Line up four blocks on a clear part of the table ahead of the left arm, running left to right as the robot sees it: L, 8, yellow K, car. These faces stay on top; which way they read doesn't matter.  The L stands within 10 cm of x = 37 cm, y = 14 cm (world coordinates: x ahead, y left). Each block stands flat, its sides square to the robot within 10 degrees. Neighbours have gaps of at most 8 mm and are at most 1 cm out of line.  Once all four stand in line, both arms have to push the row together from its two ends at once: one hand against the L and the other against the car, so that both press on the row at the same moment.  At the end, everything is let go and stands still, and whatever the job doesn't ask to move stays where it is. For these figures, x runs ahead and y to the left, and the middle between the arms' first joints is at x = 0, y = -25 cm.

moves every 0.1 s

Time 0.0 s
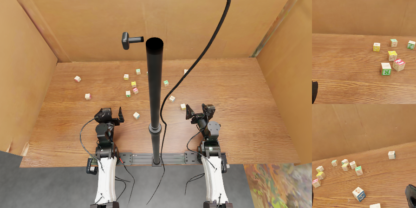C562 R544700354473505596592532524097 L427708353493513599600497508097

R508499502500504500500 L507489507502500500471
R516498503499507500500 L514479514504500499471
R535493504500516500500 L524486525499500496487
R551487504500523500500 L528490532496498494500
R562480499501528500500 L540492540488497489500
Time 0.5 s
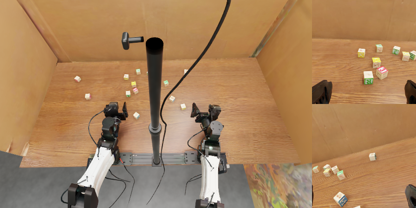C562 R557702355493508599594533504097 L439705361501515599600493500069

R565473495503529499500 L549494544483498484500
R565466487505530498500 L558488544479497480500
R564466483504530498500 L564485541475497477500
R560465477504529497500 L572483534473496478500
R557467473503528497500 L579480530474495479500
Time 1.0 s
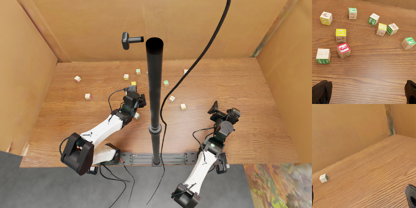C562 R585696349537508592587533462097 L467708375509557582598478504069

R543470477504521497500 L584482522476493484500
R529474482503515497500 L586486515477492489500
R513477491503507497500 L586489507480491495500
R505477495503503496500 L585489504483490499500
R501478497503501496500 L580493502489491503500
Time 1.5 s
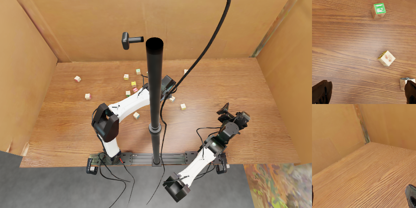C562 R595694344553509585579533448097 L502706376506584555597483517069

R501479498503501497500 L575496503493491505500
R500479499503501497500 L569508501497492507500
R500480499503500497500 L568517501500493507500
R500485499503500497500 L558536499503495506500
R500492499 L551550499504496504500
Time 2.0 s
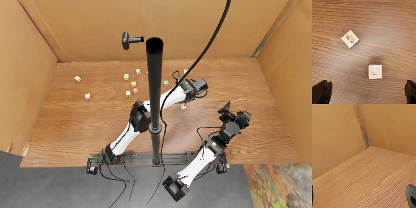C562 R595690343553505584579532448097 L530714374494588547597495522069

R499496500 L525553497502496505500
R499496500 L508550497501497506500
R500497500 L499534499502497505500
R500498500 L496525499501498505500
L498518499502499504500
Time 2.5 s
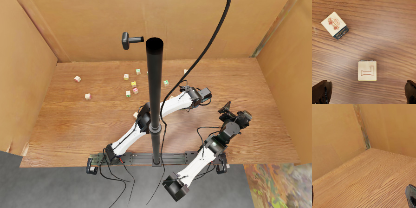C562 R595689343553504585580532448097 L535728372490588547597498525069

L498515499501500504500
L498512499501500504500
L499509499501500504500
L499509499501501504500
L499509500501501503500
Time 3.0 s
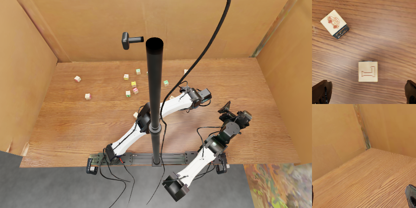C562 R595689343553504585580532448097 L535729372489588547597498525069

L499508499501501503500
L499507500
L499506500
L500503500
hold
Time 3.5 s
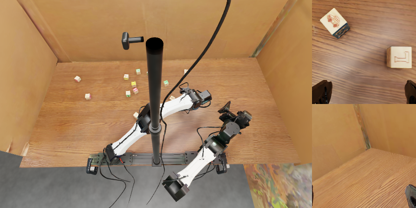C562 R595689343553504585580532448097 L534731372487587548597500525069

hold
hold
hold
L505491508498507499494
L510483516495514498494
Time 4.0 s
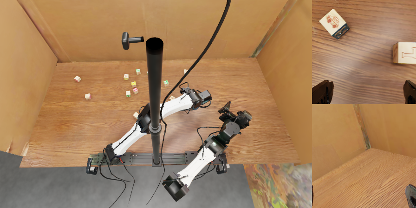C562 R595689343553504585580532448097 L535731373489587548598501521065

L514475518491527498500
L512470517488538498500
L505482512486547500500
L502495505485552502500
L505493500489556500500
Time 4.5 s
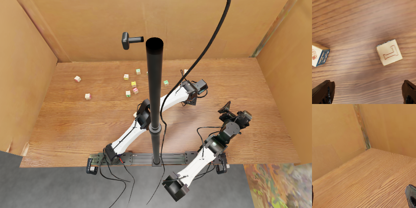C562 R595689343553504585580532448097 L538730378505594535597504475063

L509482499493558495500
L511472500497558490500
L511464502501557487500
L512466501504554486500
L513472499506552486500
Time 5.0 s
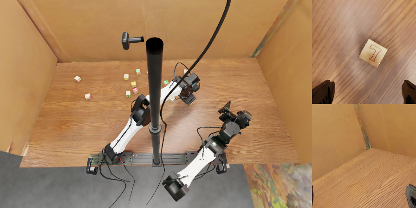C562 R595689343553504585580532448097 L540731381528594520561499421063

L514479497507549487500
L515483498508545486500
L511490502506532488500
L506501503503520491500
L502504502500511494500
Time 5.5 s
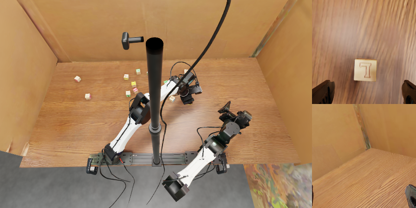C562 R595689343553504585580532448097 L544732382544589513524503403063

L500505500498507496500
L499502500498504496500
L499501500497502496500
L498499499497502497500
L499495501497501496500
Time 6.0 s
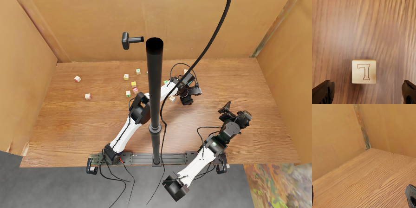C562 R595689343553504585580532448097 L544735382544589512520503402063

L500495501497501496500
L499495501497501496500
L500495501498501497500
L500496500
L502496499
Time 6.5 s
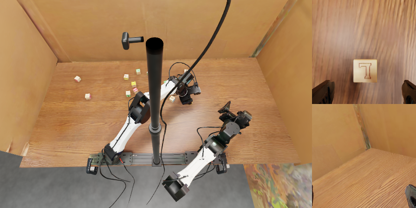C562 R595689343553504585580532448097 L544734382547588509519500402063

L501497499
L501497500
L501497500
L500497500
L500497501
L500497501
L500497500
L501497500
L500497501
L500497501
L501497501
L507493506502500498500
L514487511504499496500
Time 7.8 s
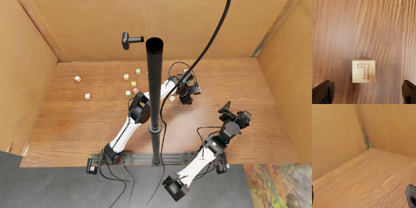C562 R595689343553504585580532448097 L545732383548587510519500402063

L517494513504499496500
L515510510
L506535503497499503500
L499549497495498506500
L498545496496498505500
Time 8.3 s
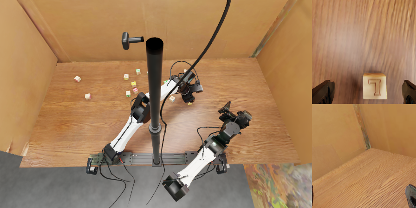C562 R595689343553504585580532448097 L548734386550586512519503402063

L498539496497498503500
L498534496497499503500
L497532495496499504500
L498526496497499503500
L498524496497499503500
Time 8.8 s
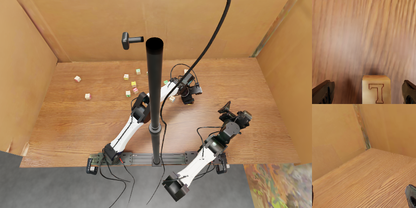C562 R595689343553504585580532448097 L548739386550586512519502402063

L498522496497499503500
L498521495497499503500
L498521495497499503500
L498521495497499503500
L498519496497499503500
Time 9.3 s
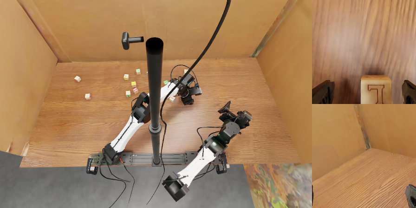C562 R595689343553504585580532448097 L548742386549587511519501402063

L499513497498499502500
L500505498
L501499499
L502497499
L502496500
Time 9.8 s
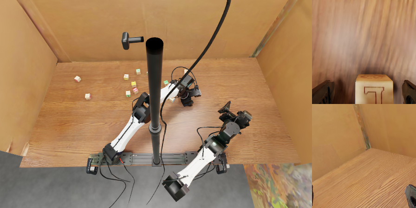C562 R595689343553504585580532448097 L548745385547588510520500402063

L501496500
L501496501
L501496501
L500496501
L501496501
L501496501
L500497501
L501497501501500499460
L500497501500500499460
L500497500500500500477
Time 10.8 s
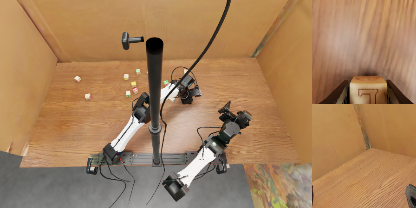C562 R595689343553504585580532448097 L548745385548587510520500402030

L499498500500500500489
L499498500500500500490
L499497500500500500490
L503467503502500498490
L506437507505499495490
L484428509504493496490
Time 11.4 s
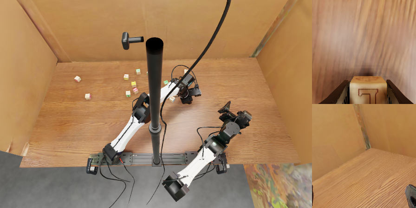C562 R595689343553504585580532448097 L547740384546589508520499402030

L460429509502487497490
L434447503496474501490
L418470505492463505490
L418492506490453507490
L426501505490448507490
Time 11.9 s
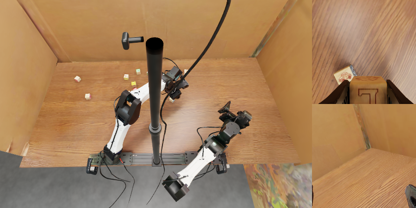C562 R595689343553504585580532448097 L521724382536592517555494416030

L433500504491446506490
L435496505493444505490
L432494506494442505490
L430495504495441506490
L429497504497440506490
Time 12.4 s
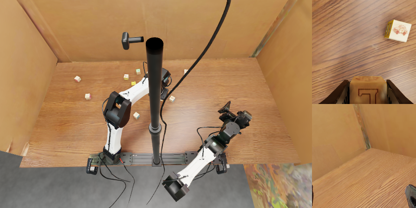C562 R595689343553504585580532448097 L496725381514597522595493471030

L429498503499440506490
L428497502501440506490
L427497502502440507490
L427496501504441508490
L427497501505441509490
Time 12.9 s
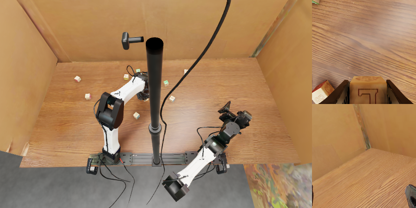C562 R595689343553504585580532448097 L470725381489597520591502542030

L426500499506442510490
L425504498506442512490
L423503497508443513490
L422501497510443515490
L417506495510448516490
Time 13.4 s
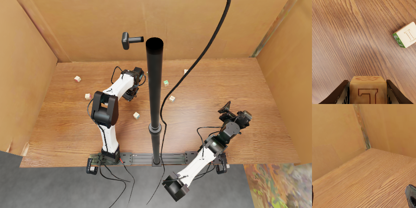C562 R595689343553504585580532448097 L442725380466594509539505592030

L412512494509452516490
L418529495506464514490
L426543497504475512490
L450548495499487509490
L468545492496494507490
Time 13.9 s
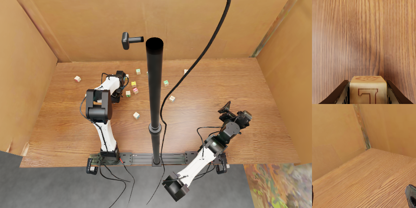C562 R595689343553504585580532448097 L414737380454589502498497600030

L483532494496498505490
L488523495496500504490
L490515495496500504490
L490511495496500504490
L490509494496500504490
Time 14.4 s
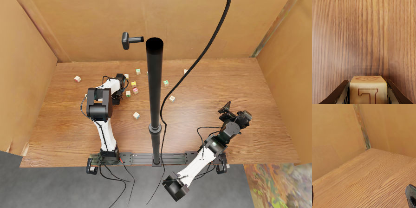C562 R595689343553504585580532448097 L413742380454589502497496600030

L490509495496500504490
L490508495496500503490
L492507496496501503490
L495503497498501502490
L498501499
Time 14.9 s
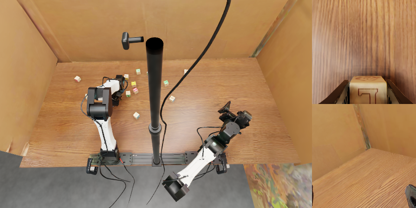C562 R595689343553504585580532448097 L411744379451587499497500600030

hold
hold
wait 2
L500502500
L501504500499500500490
L501504499499500500540
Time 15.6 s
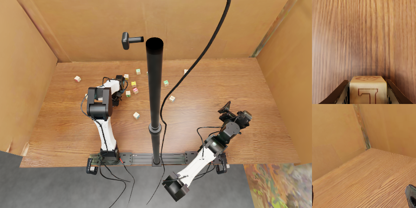C562 R595689343553504585580532448097 L411745379451587499497500600038

L501503499499500500540
L501501500500500500526
L501500500500500500505
hold
hold
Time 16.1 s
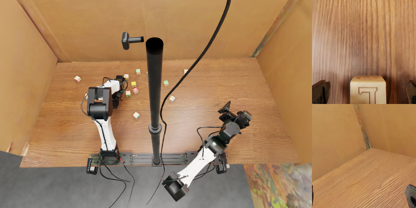C562 R595689343553504585580532448097 L411745379451587498497500600072

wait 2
L501476508503500499500
L501452515507500499500
L519440505506508498500
L539435492506516496500
L561449479504528493500
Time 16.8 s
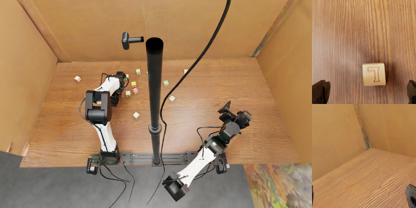C562 R595689343553504585580532448097 L417730376451587503507500600072

L574469471502536491500
L577488464497539490500
L577496464496540490500
L574502467496533491500
L571506468497525492500
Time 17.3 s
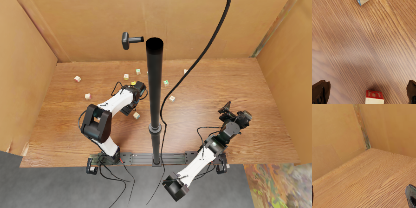C562 R595689343553504585580532448097 L447727362464591521554502584072

L551513477498514493500
L532518486500505494500
L515516493500499496500
L508514494499498497500
L507508495499498497500
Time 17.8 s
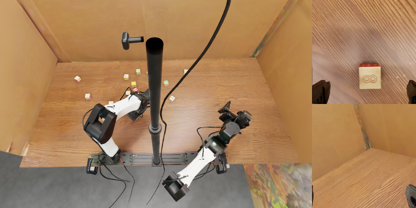C562 R595689343553504585580532448097 L456733357469592523562501579072

L506503496500499497500
L506501497
L506501497
L506500498
L506500498
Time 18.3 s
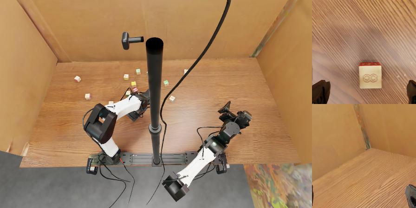C562 R595689343553504585580532448097 L457733357469592523562501579072

L505500498
L504500498
L502499499
hold
hold
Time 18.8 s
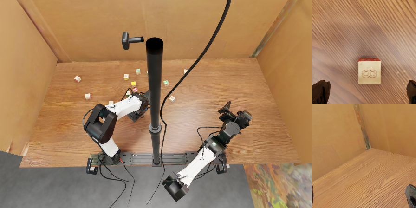C562 R595689343553504585580532448097 L458734356471593522561500579072

hold
hold
hold
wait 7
L496507503500499500500
L493513506500498500500
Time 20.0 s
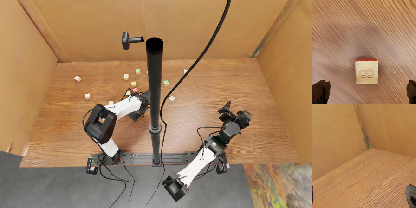C562 R595689343553504585580532448097 L459734358472593524561498579072

L492522504
L491530501497499502500
L492532497495500504500
L493530495495500504500
L493522497496500503500
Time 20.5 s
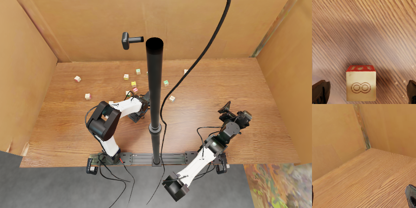C562 R595689343553504585580532448097 L458742359473593525560496580072

L493517497496500503500
L494513497496500503500
L494511497496501503500
L494510497497501503500
L494509497497500503500
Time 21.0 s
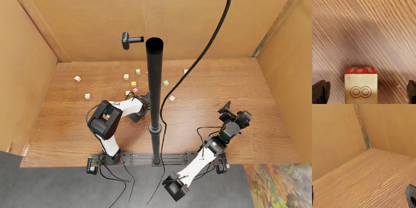C562 R595689343553504585580532448097 L458743359473593524560496580072

L494509497497500503500
L494508497497501503500
L494506498497500502500
L496504499
L498502500
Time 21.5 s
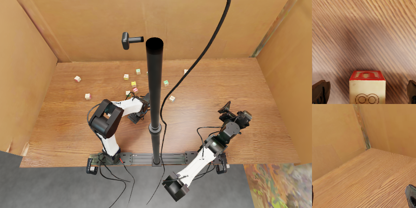C562 R595689343553504585580532448097 L457745358471593522559500580072

hold
hold
hold
L500500500500500500460
L499500500500500500460
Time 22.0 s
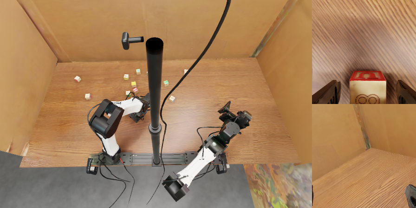C562 R595689343553504585580532448097 L457746358471593522560500580042

L500500500500500500468
L500500500500500500485
L500500500500500500490
L500500500500500500490
L500500500500500500490
L504475507504500498490
L509450514507500496490
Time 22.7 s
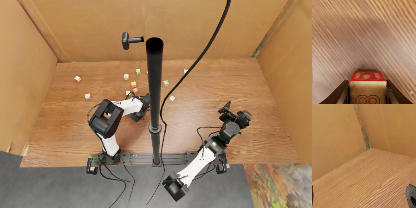C562 R595689343553504585580532448097 L456744357469593520560503580029

L496428524508493495490
L485415535511485494490
L461433541508474496490
L447453544506468497490
L438483546504464498490
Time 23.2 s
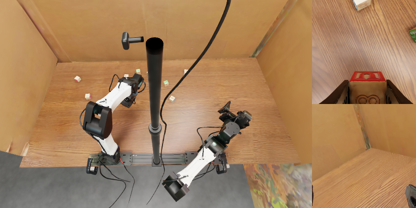C562 R595689343553504585580532448097 L441720370466593515535498594029

L436506544503463499490
L448538526500469500490
L460558512498474500490
L478554504499484500490
L488545496498491500490
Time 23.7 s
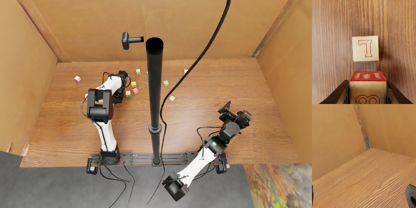C562 R595689343553504585580532448097 L421738379463593499500501600029

L495525498500496500490
L497514500
L498507500
L499505499
L499503499
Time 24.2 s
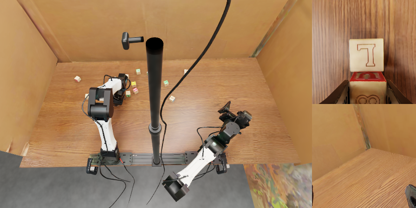C562 R595689343553504585580532448097 L420743379463593499499501600029

L499502499
L499502498
L500502498
hold
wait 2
L499502500
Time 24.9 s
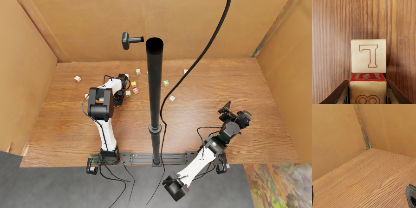C562 R595689343553504585580532448097 L420744379463593499498501600029

L499504501
L499504501
L499504500
L499502500500500501540
L499501500500500501540
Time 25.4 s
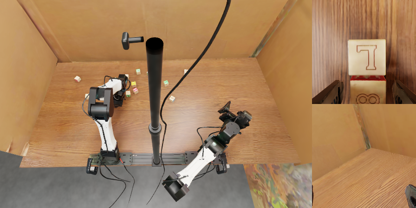C562 R595689343553504585580532448097 L420745379463593499498500600057

L499500500500500501526
L500500500499500501505
L500500500
hold
L500498502
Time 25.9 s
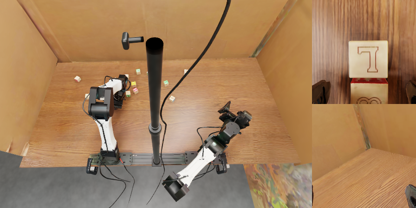C562 R595689343553504585580532448097 L420746379462593498497501600072

L501497502
L501474510505500500500
L502450517508500499500
L511430529509512497500
L520418539509524495500
L526435543505537493500
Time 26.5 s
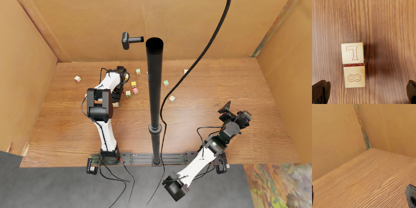C562 R595689343553504585580532448097 L421728386463593505507498600072

L532458544500548492500
L535474541497554494500
L535480541497557496500
L537486541497559499491
L538486544499560500491
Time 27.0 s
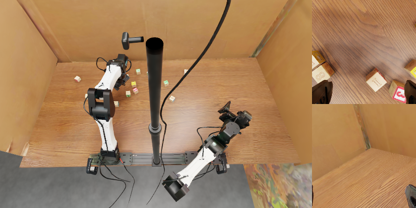C562 R595689343553504585580532448097 L431718403476594523563497578066

L538489546502560502495
L538492546504559503500
L538509544504552504500
L539524542504545504500
L531538522499531502500
